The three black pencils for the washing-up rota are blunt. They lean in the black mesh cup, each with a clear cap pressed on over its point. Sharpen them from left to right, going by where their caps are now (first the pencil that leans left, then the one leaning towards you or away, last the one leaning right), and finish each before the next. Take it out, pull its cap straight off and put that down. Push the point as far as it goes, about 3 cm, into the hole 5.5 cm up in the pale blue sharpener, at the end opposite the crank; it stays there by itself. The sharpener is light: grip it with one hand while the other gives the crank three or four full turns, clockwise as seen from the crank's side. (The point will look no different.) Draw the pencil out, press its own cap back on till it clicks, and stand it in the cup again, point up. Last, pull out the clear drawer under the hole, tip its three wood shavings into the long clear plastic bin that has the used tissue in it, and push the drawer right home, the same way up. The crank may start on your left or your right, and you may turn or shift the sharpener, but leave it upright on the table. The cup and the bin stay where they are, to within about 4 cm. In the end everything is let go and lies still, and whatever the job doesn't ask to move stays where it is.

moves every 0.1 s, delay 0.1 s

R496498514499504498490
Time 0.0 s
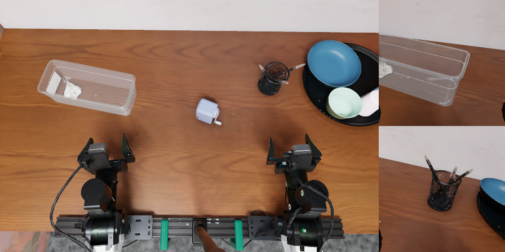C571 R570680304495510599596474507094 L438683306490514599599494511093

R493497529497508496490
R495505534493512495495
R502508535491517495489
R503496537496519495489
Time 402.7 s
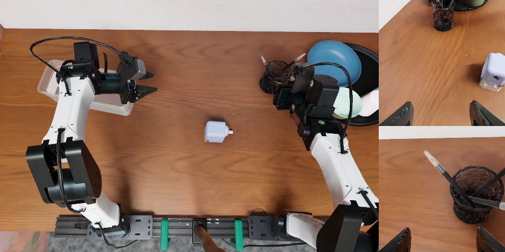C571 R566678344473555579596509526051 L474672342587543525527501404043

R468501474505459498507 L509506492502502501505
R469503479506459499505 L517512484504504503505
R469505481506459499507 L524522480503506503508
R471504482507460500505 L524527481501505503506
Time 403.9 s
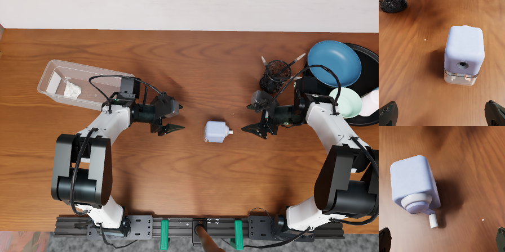C571 R541697323420559506515509598083 L496703323588548506506502400069

R484497500516473502500 L513534489497502505500
R492491506514485503500 L504521495496499504500
R497491504509494503500 L499511502499498503500
R497495499504498504500 L498508503501499502500
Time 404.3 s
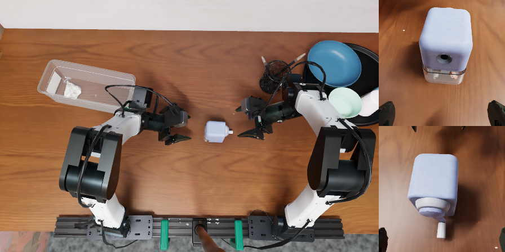C571 R537699321420560494492499600085 L500709319587550502503499400071

R497496499501499504500 L498508503
R497496498500500504500 L498508502
R497495498500500504500 L498507503
R497495498499500504500 L498507503
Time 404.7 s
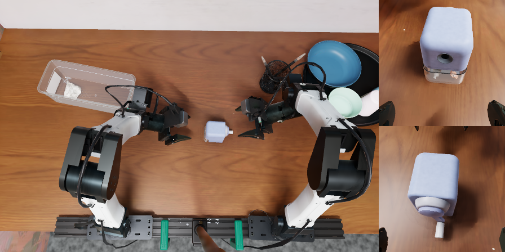C571 R537699321420560494491498600085 L500709319587550502503499400071

R497495498499501504500 L498507503
R497495499499501504500 L498507503
R497495498499501504500 L498507503
R497495499499501504500 L498507503
R497495499499501504500 L498507503
R497495499499501504500 L498507502
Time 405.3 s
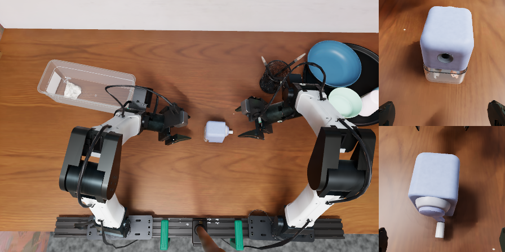C571 R537700321420560494491498600085 L500710320586550502503500400071

R497495499499501504500 L498505502
R497495499499501504500 L499503501
R497495499499501504500 L499502501
R498495499499501503500 L499502501
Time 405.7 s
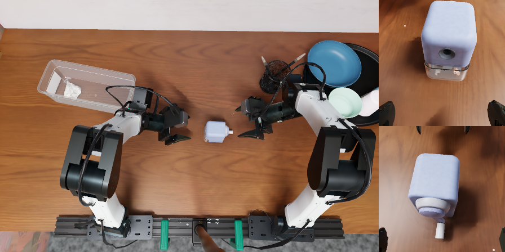C571 R537699321419559494491498600085 L500711320586551503503500400071

R499496499
R499497500
R500498500
hold
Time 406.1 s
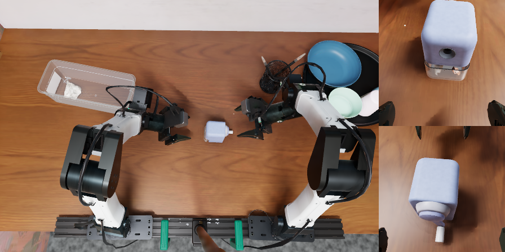C571 R536699321418558494491498600085 L500711320586551502503500400071

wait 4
R486500495501505503500 L513505504501502500500
R472501491503509505500 L527511508502505500500
R474496488499509505500 L525510506500504500500
R474497490495508504500 L527509506499503500500
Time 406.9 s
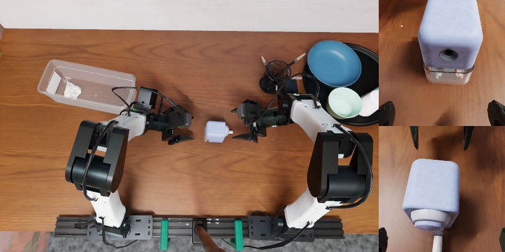C571 R530702318417555501495492600085 L505716320586551499498501400071

R476505497496507502500 L528507508500503499500
R481507496494505500500 L524505507
R484509496492504499500 L519503505
R487511501495503499500 L516499507
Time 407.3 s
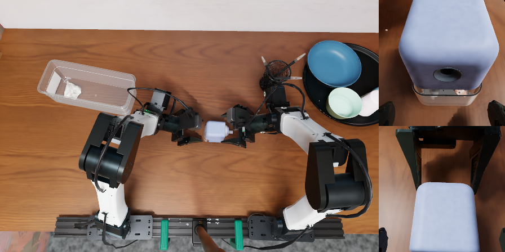C571 R524704318415553503500495600085 L511720320586551496495501400071

R487516500495502498500 L516498507
R489519498494502498500 L515499505
R493516498495502497500 L511498506
R497510499496502498500 L508495507
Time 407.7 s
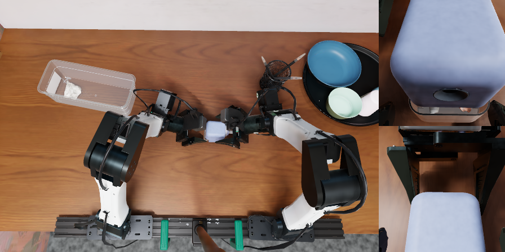C571 R520708317415553502500498600085 L515721320586551496495502400071

R499506501497502498500 L507493509
R500505501 L506494507
R500505501500501498500 L504497503
R500504501 L502499499
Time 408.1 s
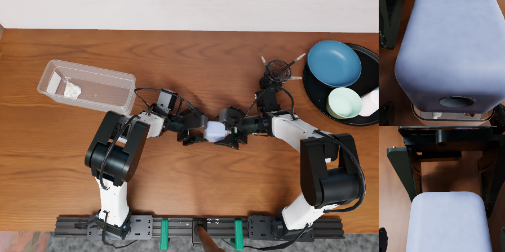C571 R520708317415553502501499600085 L515721321586551497495502400071

R500504501 L501502496499500500500
R500504501501500498500 L500504493497500501500
R500503501 L500503494
R500503501 L501502496
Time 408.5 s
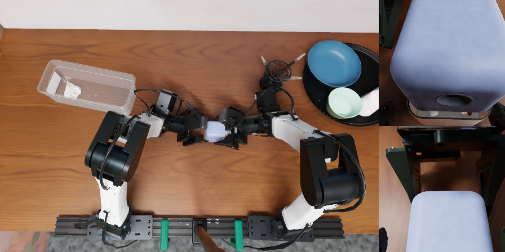C571 R520708317415553502501499600085 L515721320586551497495502400071

R500503502 L502501497
R500503502 L502501497
R500503502 L502501497
R500503502 L502500497
R500503502 L502500498
R500503501 L502500498
R500502501 L502500498
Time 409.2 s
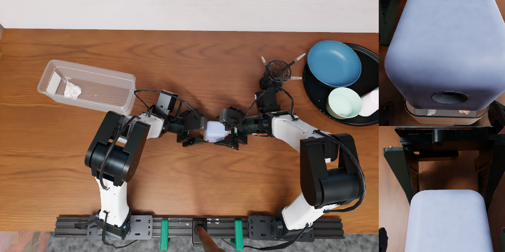C571 R520709317416554502502499600085 L515722320586551497495502400071

L502500498
L502500498
L502500498
hold
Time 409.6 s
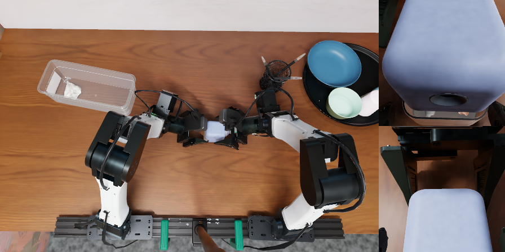C571 R520709317416554502502498600085 L515722319586551496495501400071

hold
hold
R502501501 L502496505501500500500
R504501502 L503493509503500499500
R504501503501501500500 L504492510503500499500
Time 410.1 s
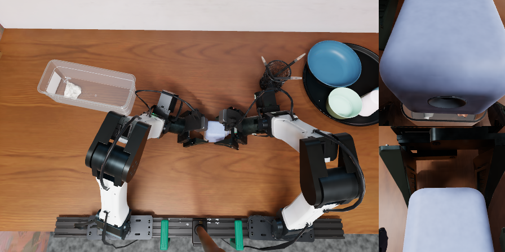C571 R520710317416555502501499600085 L515722319586551496495501400071

R504499503501501500460 L504492510503500499460
R503498502501501500460 L504493509503500499460
R503499502500501500460 L503494508503500499460
R503498500499501500460 L502494510503500499460
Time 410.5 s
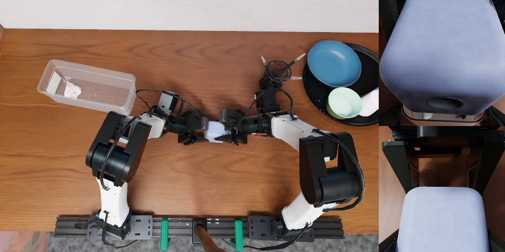C571 R520710318417555503502498600057 L516721319586551496495500400056

R503498500499501501460 L502494510503500499460
R503498500499501501460 L502494510503500499490
R502498500 L502494510503500499490
R502498500 L502494510503500499490
R503498500 L502492512504500499490
R504498501 L503491513504500499490
R502498500 L502493510503500499490
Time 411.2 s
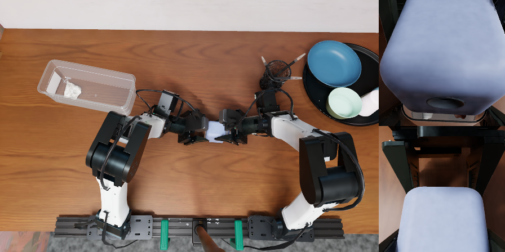C571 R520710318417555503502498600057 L516721319586551496495500400056

R500498499 L501495508
R500498498499499500490 L500497505502500499490
R500498498 L499499503501500500490
R499498498 L498501501
R499498499 L498501501500500500490
R499498498 L498501501
R499498498
R499498498
R499498498
R499498498
R499498498
R499498499
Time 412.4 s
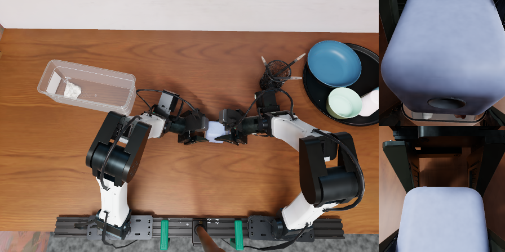C571 R520710318417555503502498600057 L516721319586551495494501400056

R499498499
R499498499
R499498499
R499498499
R499498499
R499498499
R499498500
R499498500
R499498500
R499498500
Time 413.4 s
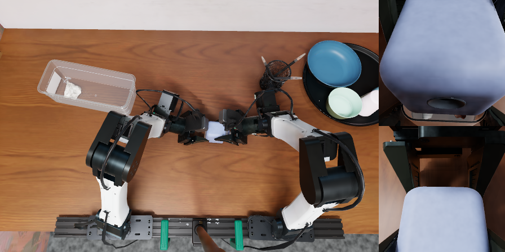C571 R520710318417555502501498600057 L516721319586551495494500400056

R499498500
R500498500
hold
R500498501
R500498501
R500498501
R500498501
R500498501
R500498501 L487492503502499499490
L474484506503499498490
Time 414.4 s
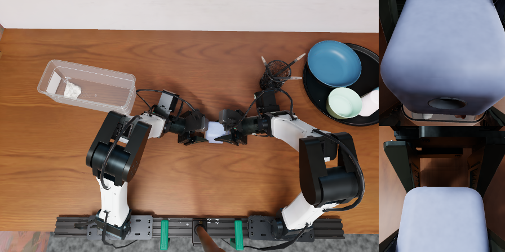C571 R520710317417555502501498600057 L516721319586551494494500400056

R500498501 L465481511506499497490
R501498502 L465478517510499497490
R503499504 L463477519511499497490
R504499505 L461476518511499498490
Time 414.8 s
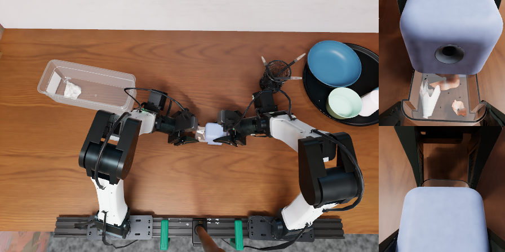C571 R519710316416555500500500600057 L505721318586551492493496400056

R505500505 L468454517512498498490
R505500506503501500490 L481430511513501496490
R505499506503501500490 L493411506515504495490
R505499506503501500490 L497406506515504494490
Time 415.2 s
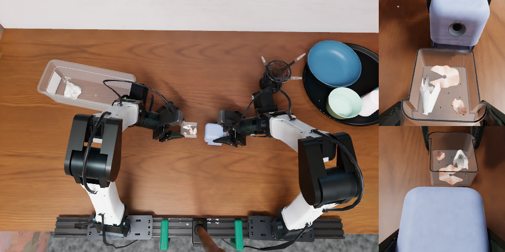C571 R519710316416555500500501600057 L494708320584554494497494400056

R505499506503501500490 L489410508514501493490
R505499506 L483413508513498493490
R505499506 L467425515515493491490
R505499506 L454435520516489490490
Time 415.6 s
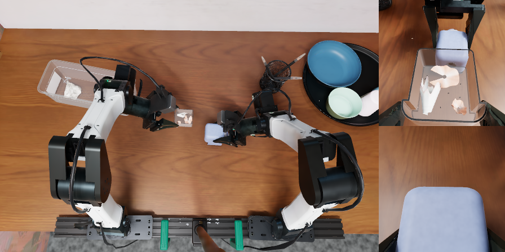C571 R519710316416555499500500600057 L487686323585553500501498400056

R505499506 L440460527514485488490
R503499505 L434479532513483487490
R503499505 L432486533513482487490
R503499504 L432488533513482487490
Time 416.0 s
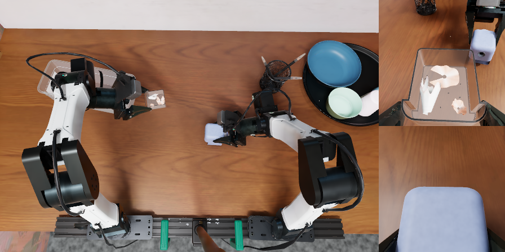C571 R519710316417555499499500600057 L463680334585546524524505403056

R503499504 L432482533514481488490
R503499504 L431479533514480487490
R503499504 L431479532513480487490
R503499504 L431479530511480486490
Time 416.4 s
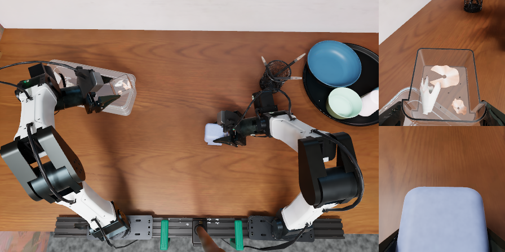C571 R519710316417555500499500600057 L436680346579537549547514413056

R502499504 L434483527508480484490
R501499503 L436487523505481481490
L466481509488484470490
L494477494473489459490
